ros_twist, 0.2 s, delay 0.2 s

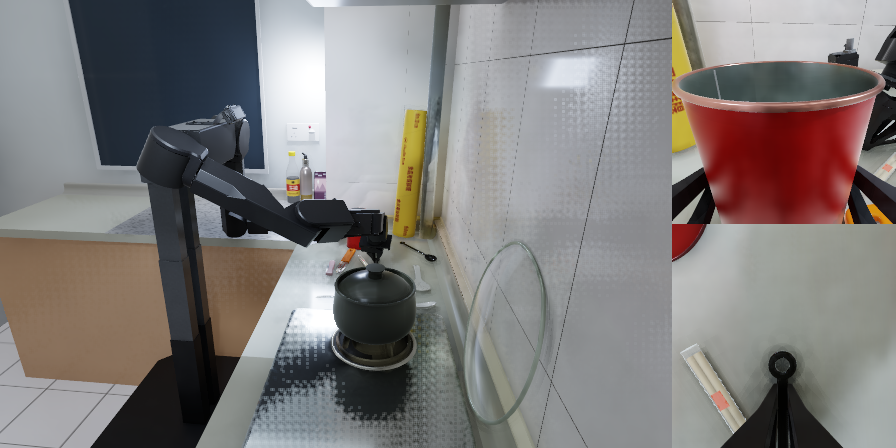R 506 157 14, 5 32 -95, 99 -13 0, 7. L 429 305 69, 97 -25 0, -25 -97 0, 85. Camera 516 -1138 614, -11 93 -34, 99 11 0

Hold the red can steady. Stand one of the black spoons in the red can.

right_twist: {linear: {x: -0.012, y: 0.045, z: 0.130}, angular: {x: 0.43, y: -0.03, z: -0.05}}
right_gripper: {position: 0.000}
left_twist: {linear: {x: 0.000, y: 0.000, z: 0.000}, angular: {x: 0.00, y: 0.00, z: 0.00}}
left_gripper: {position: 0.078}
